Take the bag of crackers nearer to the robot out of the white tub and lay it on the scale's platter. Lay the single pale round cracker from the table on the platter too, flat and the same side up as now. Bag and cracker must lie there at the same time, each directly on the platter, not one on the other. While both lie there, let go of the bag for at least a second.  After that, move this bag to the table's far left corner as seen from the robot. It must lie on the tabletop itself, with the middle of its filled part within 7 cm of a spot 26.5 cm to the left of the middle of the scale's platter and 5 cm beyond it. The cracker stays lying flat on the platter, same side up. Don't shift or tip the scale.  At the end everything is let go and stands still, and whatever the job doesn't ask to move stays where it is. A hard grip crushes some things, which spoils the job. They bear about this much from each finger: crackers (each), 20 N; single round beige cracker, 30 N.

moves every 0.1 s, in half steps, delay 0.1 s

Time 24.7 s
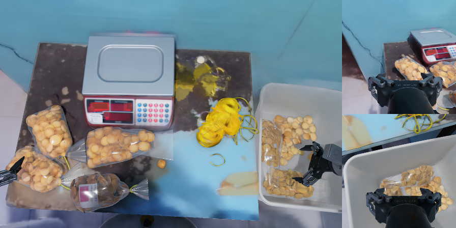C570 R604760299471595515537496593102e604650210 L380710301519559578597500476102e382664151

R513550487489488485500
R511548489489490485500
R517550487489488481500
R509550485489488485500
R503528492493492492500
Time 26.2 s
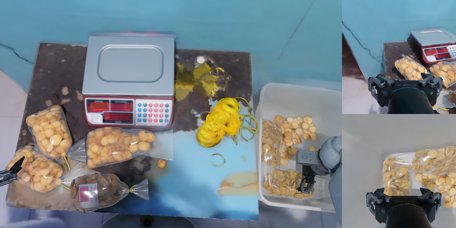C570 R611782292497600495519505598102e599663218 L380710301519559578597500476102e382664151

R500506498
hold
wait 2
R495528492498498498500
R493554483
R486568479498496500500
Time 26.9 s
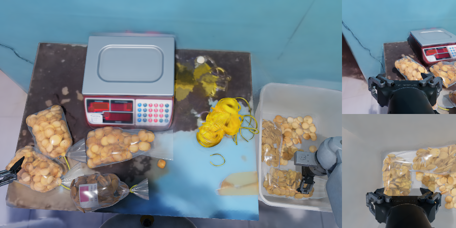C570 R611787290498600495518506598102e598666219 L380710301519559578597500476102e382664151

R493564483
R495550490500500500493
R498540494500502502493
R502526500500500500486
R502518500500500500486
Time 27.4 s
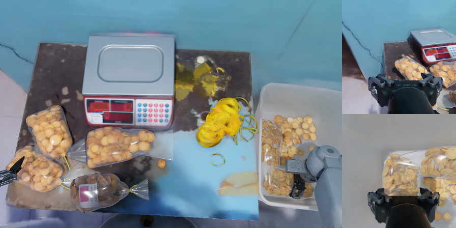C570 R610799288498600494516506598094e594672221 L380710301519559578597500476102e382664151

R500508500500500500486
R500504500500500500486
R500502500500500500486
R500500500500500500486
R500500500500500500486
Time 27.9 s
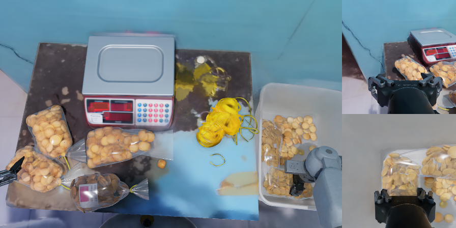C570 R610800288498600494516506598070e593674221 L380710301519559578597500476102e382664151

R500500500500500500486
R500500500500500500486
R500500502500500500486
R500500502500500500486
R500500500500500500486
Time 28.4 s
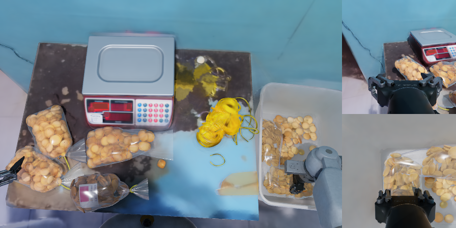C570 R610800288498600494516506598057e593674221 L380710301519559578597500476102e382664151

R500500500500500500486
R498500500500500500493
R498500500500500500493
R500478504500500500493
R500456506
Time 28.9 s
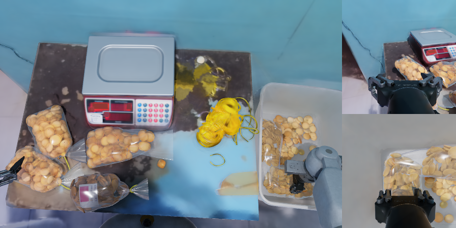C570 R610799288498600494516506598056e594672221 L380710301519559578597500476102e382664151

R503428510
R503412512
R501400514
R501394516
R501434512
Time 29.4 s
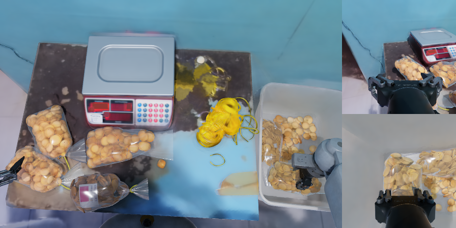C570 R610778290498600494517506598056e599663217 L380710301519559578597500476102e382664151

R500476506
R498500496
hold
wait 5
R495454514502494506490
R492410531503488512490
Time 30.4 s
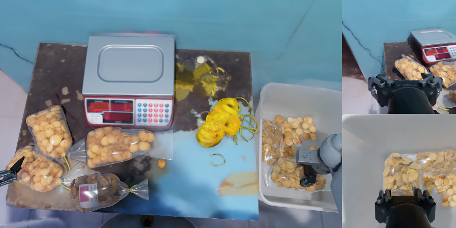C570 R608773290495600494515507599056e602657217 L380710301519559578597500476102e382664151

R502382548507486510490
R500382550507488510490
R488386547507486512490
R482388550507486512490e517444517
R466394553509486509490e513450519
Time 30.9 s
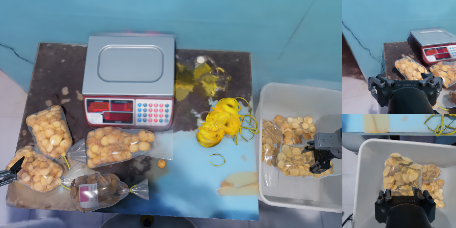C570 R605745301484599497502504600056e606647218 L380710301519559578597500476102e382664151

R456402554508486505490
R432416553508488503490
R420424558510490499490
R421444548510490499490e502496524
R427460540508492499490e502492524
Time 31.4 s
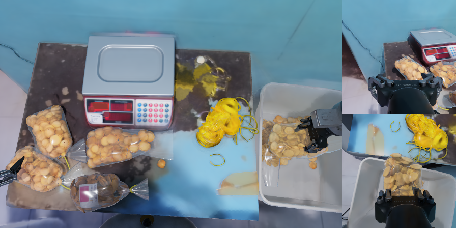C570 R589726313482598502493497600056e607644223 L380710301519559578597500476102e382664151

R438470531506494498490
R458478523504496500490
R454480524504494500490
R448478528506494500490e498500526
R430472535508494501490e498498532
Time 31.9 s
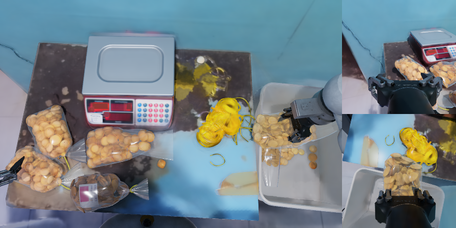C570 R576720319483598504489494599056e606646228 L380710301519559578597500476102e382664151

R457480521
R456478523504494498490
R446478526504494498490
R428472536508494501490e493502541
R456480523506496500490e500486528
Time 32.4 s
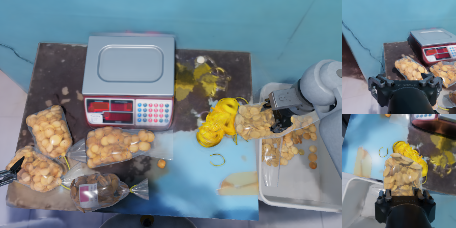C570 R563715325483598507485491598056e605648236 L380710301519559578597500476102e382664151

R458478523504494500490
R448476528504494500490
R432472535508494499490
R456480523506496498490
R454478522504494500490e495484535
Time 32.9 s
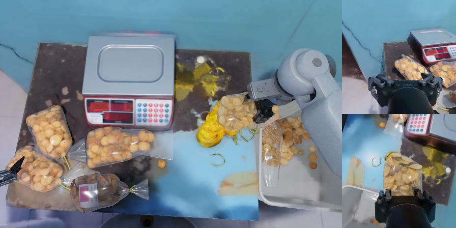C570 R550710330484598510481487597056e603647244 L380710301519559578597500476102e382664151

R446476528504494500490e491482543
R434472535508494499490
R456480525506496500490
R454482524504496500490
R446480528504496498490e486482547
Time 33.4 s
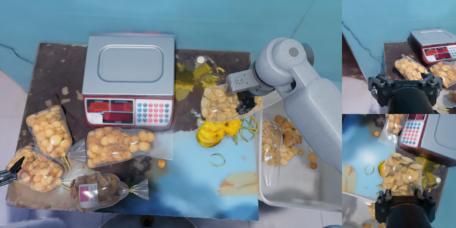C570 R538706335484598512478485596056e600645254 L380710301519559578597500476102e382664151

R432476533508494497490e480482556
R456482525506496500490
R456486525504494500490
R446488530504494500490
R430484535506492500490e470476558
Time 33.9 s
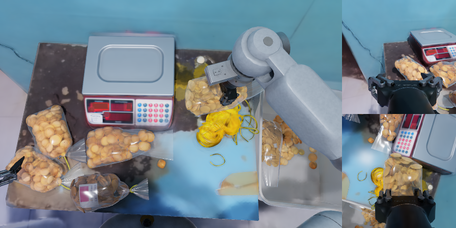C570 R524702342484598515473481594056e595643265 L380710301519559578597500476102e382664151

R454488524504494498490e483464539
R458490527504492496490
R446492532502490498490
R430492535502488498490
R456494527502492498490e473466540
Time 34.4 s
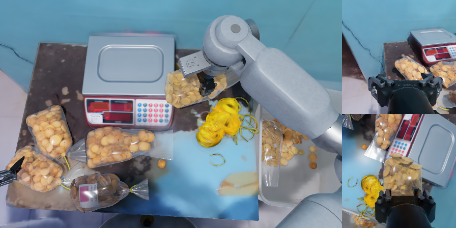C570 R510700348484598515465480591056e587639277 L380710301519559578597500476102e382664151

R456498527502492498490e473458540
R452498534502490496490
R433498537502488498490
R454498526502492500490
R458500527502492498490e467464535
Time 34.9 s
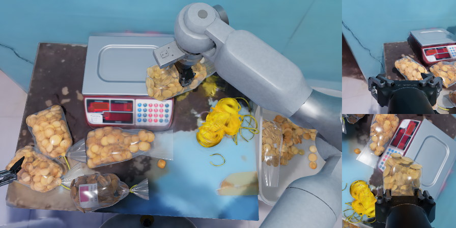C570 R497701353484598514457481588056e577634288 L380710301519559578597500476102e382664151

R446502534502490498490e455456542
R435500539504488496490
R458498529502492498490
R456500527502492498490
R448504534502490498490e444468534
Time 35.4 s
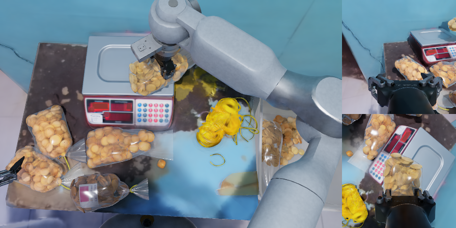C570 R485702360485598513449481584056e566629296 L380710301519559578597500476102e382664151

R430506535502488498490e431462539
R460500531502494496490
R460506529502494498490
R450514534502490498490
R438520533502488498490e432488525
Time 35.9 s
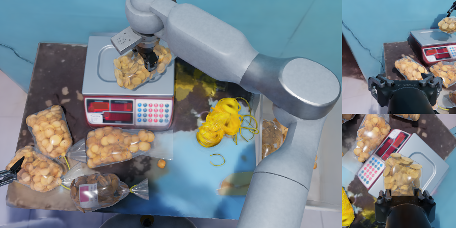C570 R471704366485598512441482578056e554625303 L380710301519559578597500476102e382664151

R458516525502492498490e449482518
R476518522502494498490
R479520520502496500490
R479524514502496500490
R485522511502496498490
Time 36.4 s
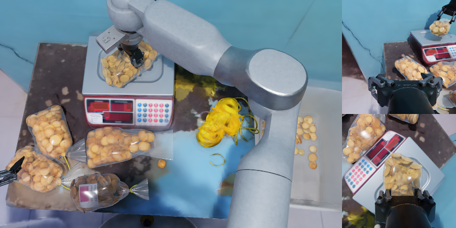C570 R462709370485598511436482574056e543625306 L380710301519559578597500476102e382664151

R487518511502496498490e476494506
R489514511e480490506
R493508511
R495504510502498500490
R493504509
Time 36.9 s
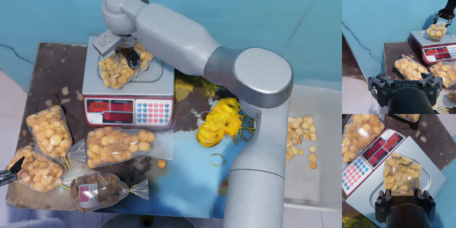C570 R459713371486598511434482573056e539625307 L380710301519559578597500476102e382664151

R492508507500498500490
R492510507
R496506506502498500540
R498502504502498500540
R500500504500500500539
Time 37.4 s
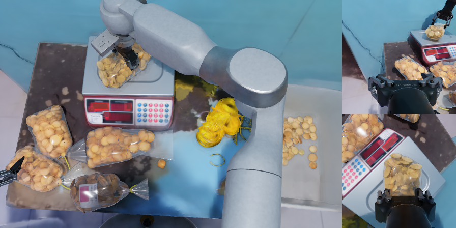C570 R458714372485598511433482572082e537626308 L380710301519559578597500476102e382664151

R500500504500500498520
R500500502500500500508
hold
hold
hold
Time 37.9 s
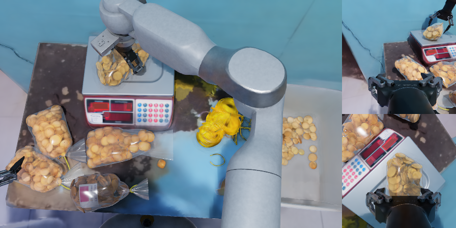C570 R458714372485598511432482571101e538625307 L380710301519559578597500476102e382664151

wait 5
R508468497498516504500
R518434495497530508500
R536418501497536512500
R548426504497536512500
R563452507497534512493
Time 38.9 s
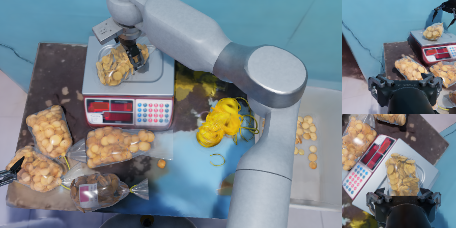C570 R465702372481597512453480586101e546622305 L380710301519559578597500476102e382664151

R567470511497530510493
R551486510498522506495
R549496512499522508492
R555502514497526510494e547498480
R555506514497524508495e539496483
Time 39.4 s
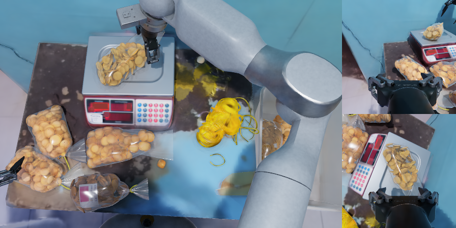C570 R478698375476596515477479595091e558622301 L380710301519559578597500476102e382664151

R559508516496524506492
R563508517497528508493
R555510514496524506495
R553514512497524508493
R555516516497528510494
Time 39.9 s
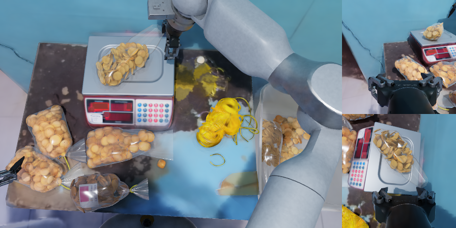C570 R491700379473595518498481598082e568624296 L380710301519559578597500476102e382664151

R553518514496522506495
R549522512497522508493
R553526514497528510494
R553526512496524506495
R549530510496524506493
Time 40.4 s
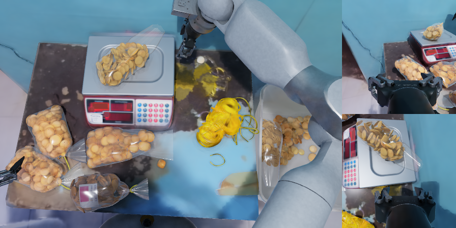C570 R506706383471593522521484596072e574629291 L380710301519559578597500476102e382664151

R549534514497528510494
R547532510497524508500
R545538511497524508493e515512485
R543542515497528510494e513516485
R549542508496524504500
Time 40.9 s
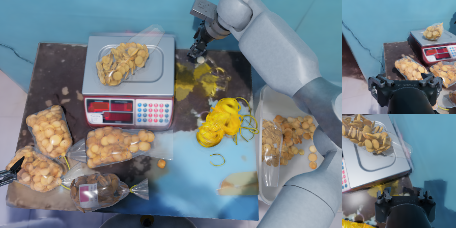C570 R515714387469591527543489589063e578635288 L380710301519559578597500476102e382664151

R539548509496524506493
R531552516497528510494
R529548510494522506500
R521552508494522506500e496508500
R511550515499524508500
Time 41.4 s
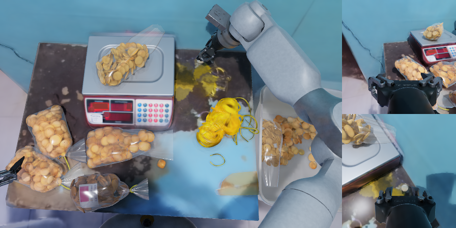C570 R523725390468590531562495578056e579641286 L380710301519559578597500476102e382664151

R515554509496522504500
R508532503496512504500e494502504
R502524506498510502494
R499522510500512502494
R494528504498510504500
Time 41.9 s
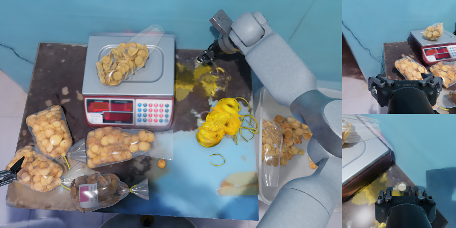C570 R524733393469589534572498569052e577642287 L380710301519559578597500476102e382664151

R496526500498508502500
R500520502498508502500e493492509
R496514502498506502500e493486511
R504512504
R500510504500504500500
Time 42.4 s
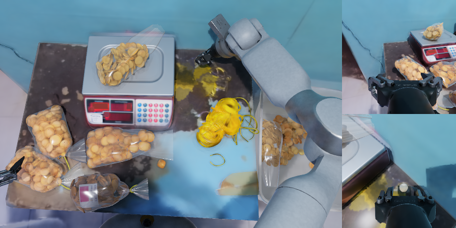C570 R524738393470589535576501565051e575642288 L380710301519559578597500476102e382664151

R498512504498506502500
R496512500e493488509
R498506500e497484508
R504500502
R502498504
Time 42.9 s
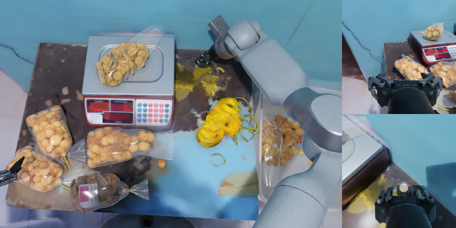C570 R524740394470589535578502563051e574642289 L380710301519559578597500476102e382664151

hold
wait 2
R500504498
R502508498
R504510498
R504514498
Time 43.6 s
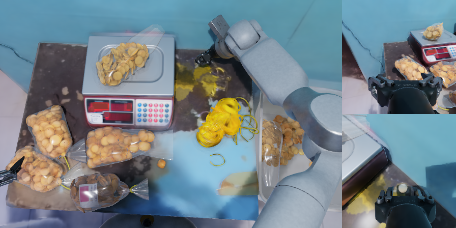C570 R524741394470589535578502563051e574641289 L380710301519559578597500476102e382664151

R504514498e495482508
R502512498e495476510
R510510501
R506510504
R504510500
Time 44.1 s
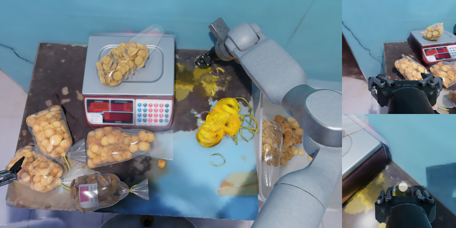C570 R524743394470589535578502563051e573639291 L380710301519559578597500476102e382664151

R502514498
R500516500e491486509
R502514500e489482511
R508510501
R506510504
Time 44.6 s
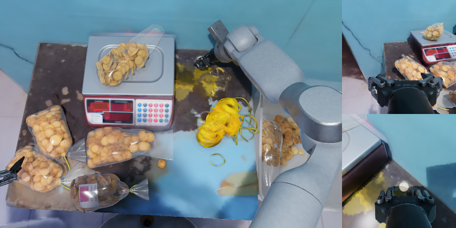C570 R524746394469589535578502563051e571638292 L380710301519559578597500476102e382664151

R502508502
R502512500
R500500500
R500500500
hold
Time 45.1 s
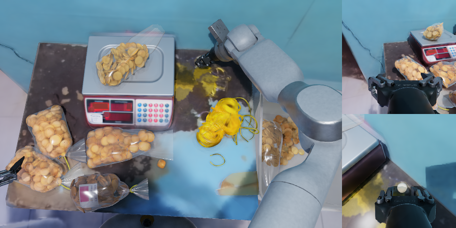C570 R524746395470589535578502563051e570638293 L380710301519559578597500476102e382664151

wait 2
R502500498
R502500498500500500493
R502500500502500500493
R502500500502500500486
R502500500500500500486
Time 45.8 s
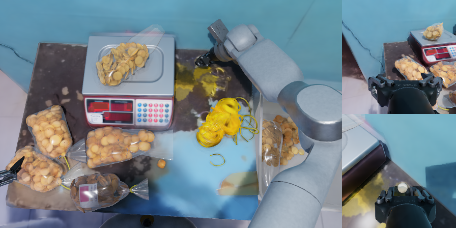C570 R524746395469588535578502563042e570638293 L380710301519559578597500476102e382664151

R500500500500500500486
R502500500500500500486
R500500500500500500486
R500500500500500500488
R500500500500500500493
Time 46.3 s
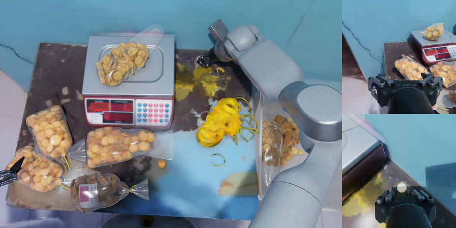C570 R524746395469588535578502563029e571637292 L380710301519559578597500476102e382664151

R500500500500500500493
R500460500500500500493
R500420500
R499430508
R492470507e504476502
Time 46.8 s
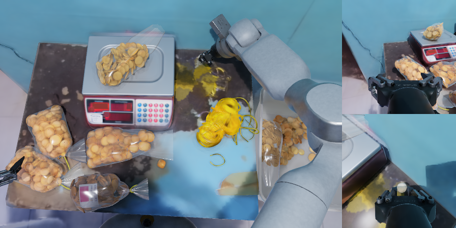C570 R525736395470588536578501563029e573634292 L380710301519559578597500476102e382664151

R494500496e496490504
hold
R496496504
R496496502
R498498502
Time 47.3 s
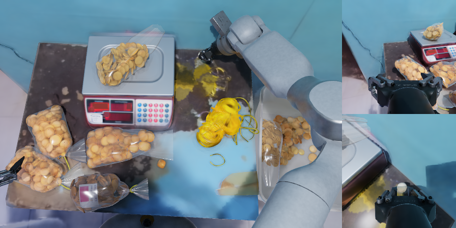C570 R524736395470589535578502563029e574629291 L380710301519559578597500476102e382664151

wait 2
R488454495
R479410488
R454390479
R439400469
R431436459e500424498
R441462460
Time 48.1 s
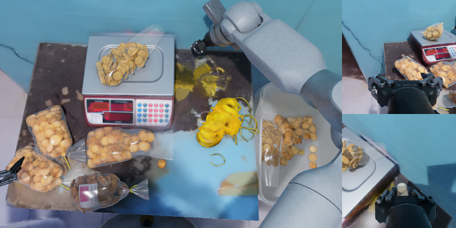C570 R514715389469588536579502562029e577619289 L380710301519559578597500476102e382664151

R441480456
R460490471
R458494473
R451498468e485470507
R432496455e479464510
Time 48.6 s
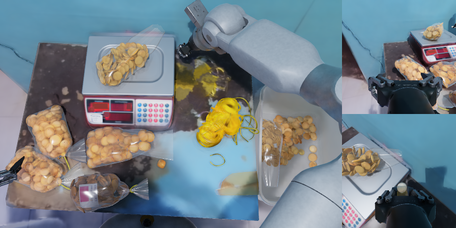C570 R502712382469588536579502562029e576611290 L380710301519559578597500476102e382664151

R458496471
R460504471
R451512468
R435512459e467474517
R453510467e465464515
